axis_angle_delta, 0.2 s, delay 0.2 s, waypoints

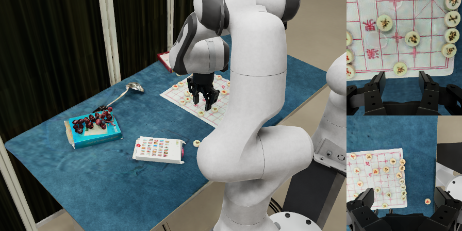R 332 -251 302, -1 1 -100, -100 3 1, 85. L 420 -56 59, -2 0 -100, -100 -1 2, 48. Camera -299 793 954, 54 -53 -65, -70 -72 0

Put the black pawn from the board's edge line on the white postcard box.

left position: 0.2 0.2 -0.3; rotation: 0.07 -0.99 0.10 1.0; gripper: 4.8
